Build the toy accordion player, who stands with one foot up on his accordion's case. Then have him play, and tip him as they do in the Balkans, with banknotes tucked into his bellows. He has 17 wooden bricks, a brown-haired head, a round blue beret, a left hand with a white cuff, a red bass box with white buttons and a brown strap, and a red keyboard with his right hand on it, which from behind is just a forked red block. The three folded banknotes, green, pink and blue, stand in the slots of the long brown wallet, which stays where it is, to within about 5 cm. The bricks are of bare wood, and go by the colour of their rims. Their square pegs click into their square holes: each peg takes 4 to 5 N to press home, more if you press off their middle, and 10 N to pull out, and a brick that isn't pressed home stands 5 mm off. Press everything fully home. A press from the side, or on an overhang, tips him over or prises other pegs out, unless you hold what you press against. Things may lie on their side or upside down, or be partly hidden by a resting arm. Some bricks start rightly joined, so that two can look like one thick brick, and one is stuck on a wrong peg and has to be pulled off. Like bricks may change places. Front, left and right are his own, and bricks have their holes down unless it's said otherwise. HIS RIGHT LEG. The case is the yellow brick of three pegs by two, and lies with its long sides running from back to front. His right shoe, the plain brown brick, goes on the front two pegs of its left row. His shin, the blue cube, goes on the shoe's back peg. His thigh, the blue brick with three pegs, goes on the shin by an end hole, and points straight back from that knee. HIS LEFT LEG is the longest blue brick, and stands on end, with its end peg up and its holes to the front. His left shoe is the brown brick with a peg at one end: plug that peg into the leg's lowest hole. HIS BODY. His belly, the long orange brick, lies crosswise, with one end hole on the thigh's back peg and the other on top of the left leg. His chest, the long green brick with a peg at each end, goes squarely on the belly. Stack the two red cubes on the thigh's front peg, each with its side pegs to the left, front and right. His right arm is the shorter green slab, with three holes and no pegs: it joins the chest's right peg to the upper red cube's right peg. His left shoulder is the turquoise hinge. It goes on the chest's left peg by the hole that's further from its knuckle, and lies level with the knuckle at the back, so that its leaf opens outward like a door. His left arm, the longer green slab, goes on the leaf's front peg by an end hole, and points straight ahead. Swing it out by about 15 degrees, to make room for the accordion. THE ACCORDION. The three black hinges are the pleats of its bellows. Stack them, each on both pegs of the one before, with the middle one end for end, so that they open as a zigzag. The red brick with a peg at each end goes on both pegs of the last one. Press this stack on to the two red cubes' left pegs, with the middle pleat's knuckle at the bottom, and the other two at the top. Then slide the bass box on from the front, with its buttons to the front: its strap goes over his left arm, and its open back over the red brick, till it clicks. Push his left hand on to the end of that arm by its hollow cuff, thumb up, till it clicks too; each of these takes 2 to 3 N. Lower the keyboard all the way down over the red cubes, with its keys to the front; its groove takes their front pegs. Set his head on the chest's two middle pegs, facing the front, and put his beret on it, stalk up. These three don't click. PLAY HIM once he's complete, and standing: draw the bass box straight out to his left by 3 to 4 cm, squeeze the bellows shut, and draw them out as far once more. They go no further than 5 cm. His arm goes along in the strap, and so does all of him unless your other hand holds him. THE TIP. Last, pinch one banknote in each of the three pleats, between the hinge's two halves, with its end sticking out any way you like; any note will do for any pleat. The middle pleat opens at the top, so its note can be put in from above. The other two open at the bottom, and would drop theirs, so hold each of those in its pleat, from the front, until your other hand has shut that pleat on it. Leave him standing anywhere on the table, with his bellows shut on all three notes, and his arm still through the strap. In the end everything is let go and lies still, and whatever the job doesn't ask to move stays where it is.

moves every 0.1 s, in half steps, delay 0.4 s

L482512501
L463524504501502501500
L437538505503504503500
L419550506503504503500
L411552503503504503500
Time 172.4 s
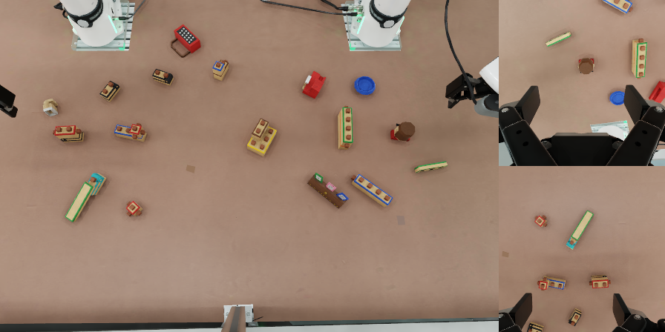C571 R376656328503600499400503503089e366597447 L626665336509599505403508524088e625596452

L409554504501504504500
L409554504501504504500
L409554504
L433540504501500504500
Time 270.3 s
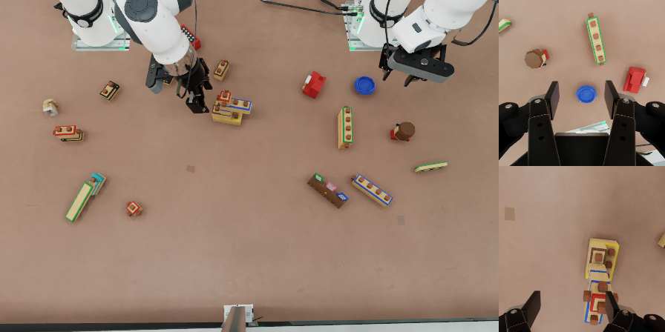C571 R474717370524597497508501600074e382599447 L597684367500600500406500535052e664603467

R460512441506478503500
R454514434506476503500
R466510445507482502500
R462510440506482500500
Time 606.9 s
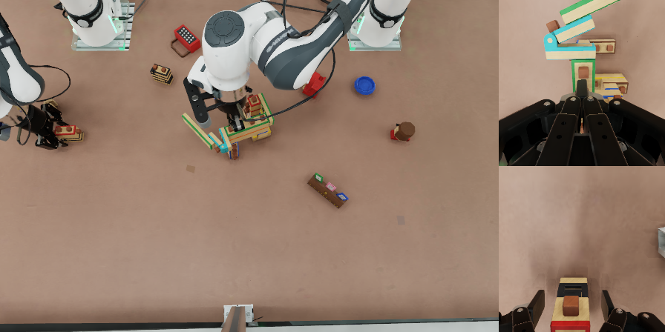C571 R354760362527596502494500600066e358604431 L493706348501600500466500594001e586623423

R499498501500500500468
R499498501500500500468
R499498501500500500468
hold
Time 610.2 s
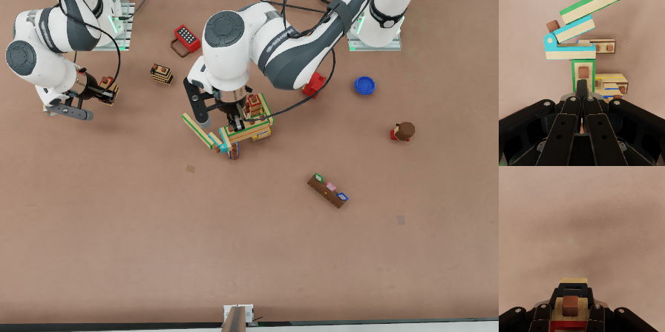C571 R395737387509596527402503522032e368595458 L493706348501600500466500594001e586623423

R524474554497444508490
R522476551497444508490
R520476549497442508490
R520476549494442508490
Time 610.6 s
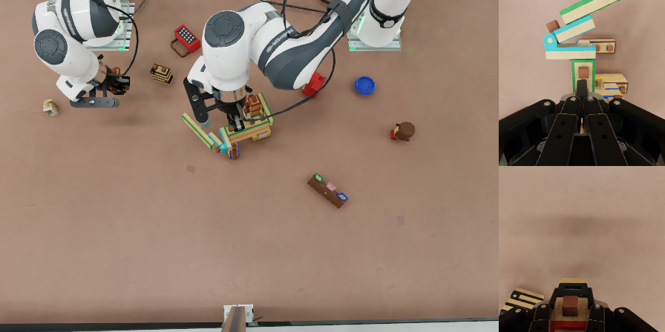C571 R403736393502596528400503497032e370595461 L493706348501600500466500594001e586623423

R520476546494442508490
R522474545494442508490
R521474543494444508490
R519474539494444508490
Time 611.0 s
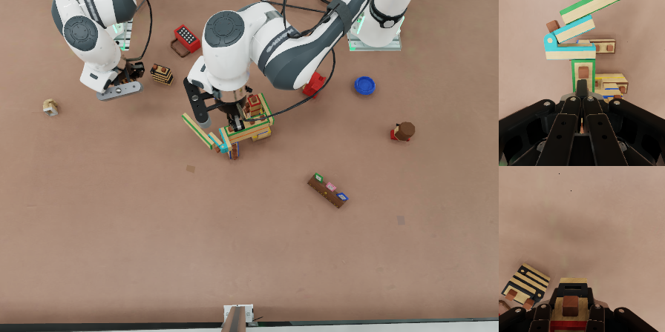C571 R412733401494596527406503466032e371595465 L493706348501600500466500594001e586623423

R519474536494444508490
R522476534494442508490
R525478531494442508490
R527482530494442508490
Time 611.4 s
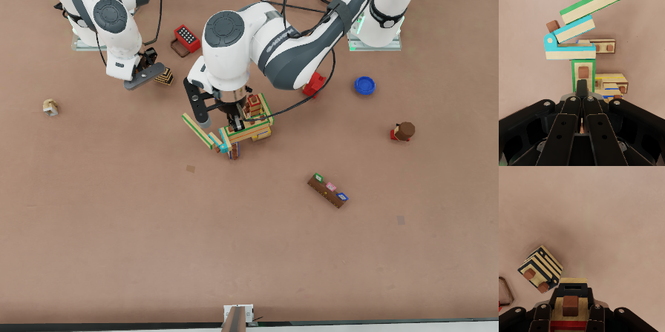C571 R420732408487596524420503441032e372595468 L493706348501600500466500594001e586623423

R528492528493444507490
R526500523493448507490
R516504512494460505490
R508514500494472505490
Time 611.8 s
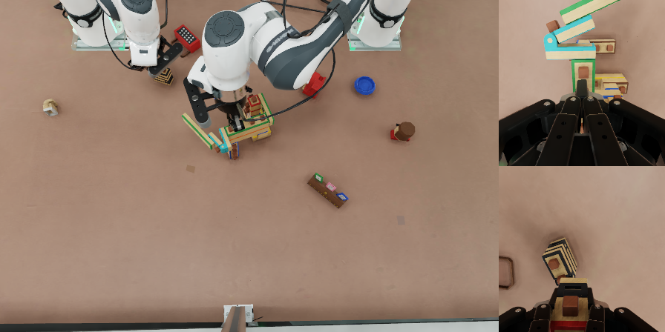C571 R428731414481596518440503420032e372595470 L493706348501600500466500594001e586623423

R503524492494480505490
R498530489496484504490
R499532490497488506490
R495526491497490506490
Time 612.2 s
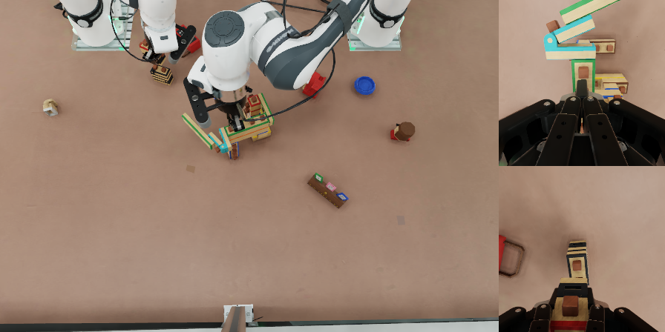C571 R433731420477596513458502409032e373595471 L493706348501600500466500594001e586623423

R493522490496492504490
R494518487494494505490
R492518485493496504490
R491520487493496504490
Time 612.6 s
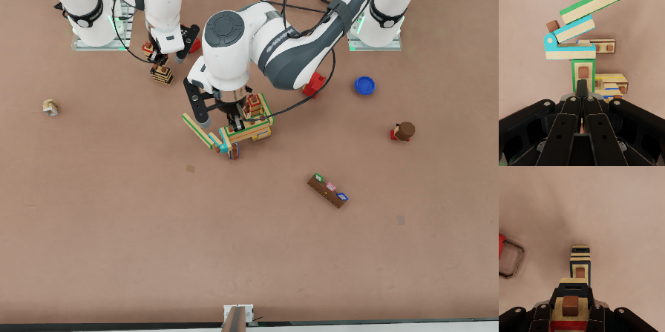C571 R434735420476596512463502407032e375595468 L493706348501600500466500594001e586623423

R491516487493498504490
R489512488494498505490
R486508488494500505490
R488504487493500504490
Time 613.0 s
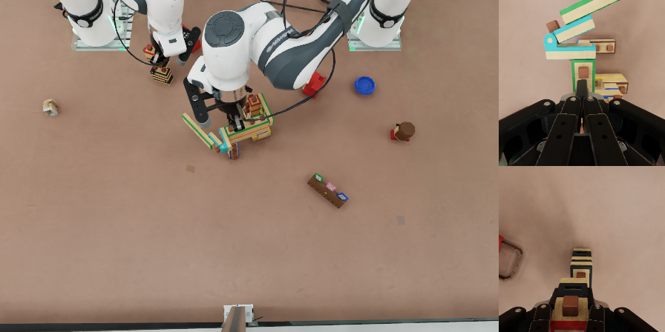C571 R434737420476596512465503406032e376595466 L493706348501600500466500594001e586623423

R488502487493500504490
R488502487493500504490
R488502487493500504490
R488502487491500505490
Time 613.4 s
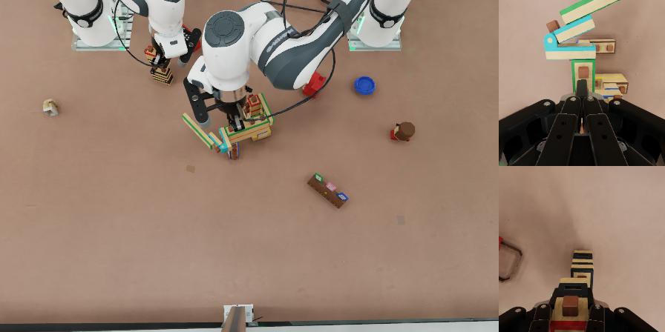C571 R434739420476596512465503406032e377595465 L493706348501600500466500594001e586623423

R488502487493500504490
R488502487493500504490
R488502487493500504490
R488502487493500504490
R488502487493500504490
R489502488493500504490
R490502492494502503490
R492502497
R493502498
R493502498
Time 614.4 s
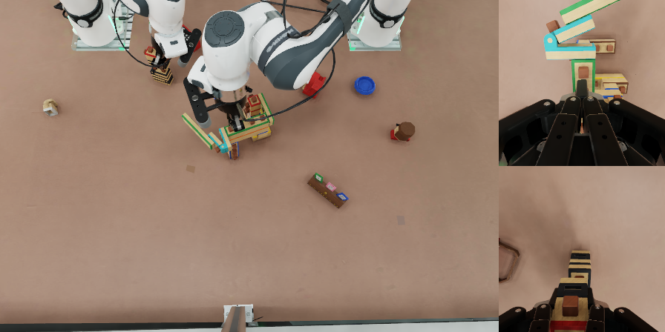C571 R434739419475596510466501406032e377595465 L493706348501600500466500594001e586623423

R493502498
R493502498
R494500497
R496500498
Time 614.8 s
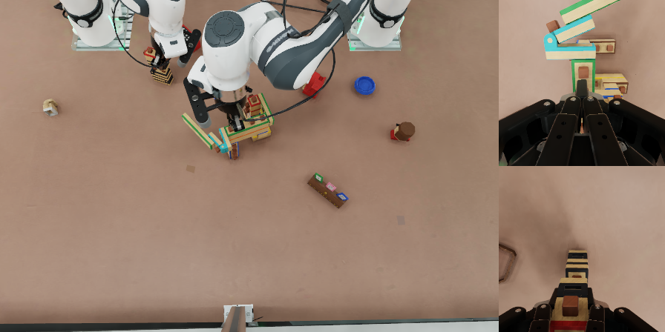C571 R433739419475596510465500406032e377595465 L493706348501600500466500594001e586623423

hold
hold
hold
R499500499
